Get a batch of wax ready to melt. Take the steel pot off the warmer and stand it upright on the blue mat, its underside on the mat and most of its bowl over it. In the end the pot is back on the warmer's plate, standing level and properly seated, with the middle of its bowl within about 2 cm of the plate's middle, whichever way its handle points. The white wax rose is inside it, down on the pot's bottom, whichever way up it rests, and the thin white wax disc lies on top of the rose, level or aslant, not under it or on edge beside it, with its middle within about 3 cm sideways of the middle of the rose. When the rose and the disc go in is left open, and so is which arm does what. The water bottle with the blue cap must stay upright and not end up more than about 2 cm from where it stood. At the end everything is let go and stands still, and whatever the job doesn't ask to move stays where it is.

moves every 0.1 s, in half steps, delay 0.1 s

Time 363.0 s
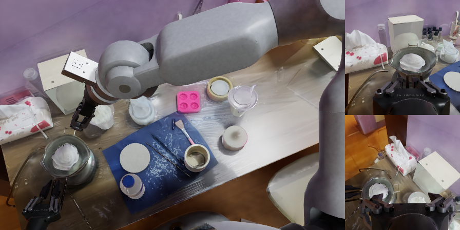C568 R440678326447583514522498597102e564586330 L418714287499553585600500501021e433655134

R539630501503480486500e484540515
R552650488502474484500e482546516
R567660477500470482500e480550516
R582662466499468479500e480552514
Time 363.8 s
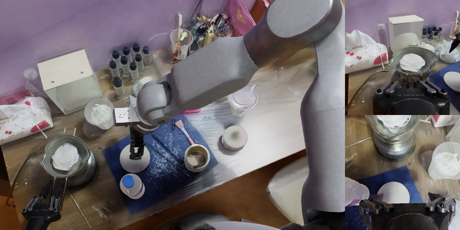C568 R466733317465594496481497598102e559603335 L418714287499553585600500501021e433655134

R545552476498486491500e493520502
R518520494e496508501
R500504498
hold
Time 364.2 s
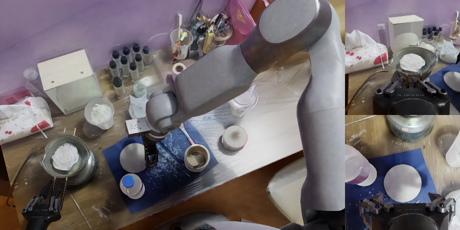C568 R474741314471595492473500596102e558606335 L418714287499553585600500501021e433655134

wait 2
R499506498
R499510496
R499512496
R499512496e482498498
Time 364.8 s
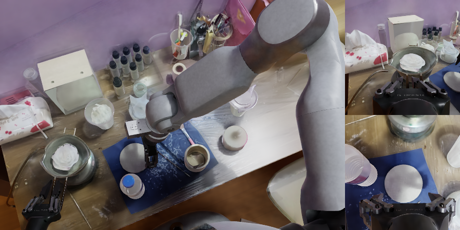C568 R474742313471595492473500596102e557607335 L418714287499553585600500501021e433655134

R497512497e482496498
R500510500
R497508503
R498510501
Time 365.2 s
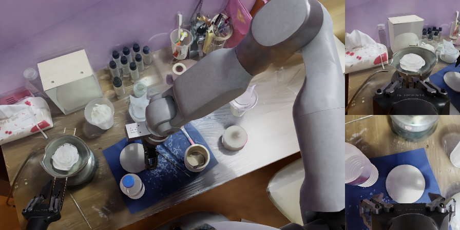C568 R474744312471595492473500596102e555607335 L418714287499553585600500501021e433655134

R498512500
R500512500
R500514500
R498512501
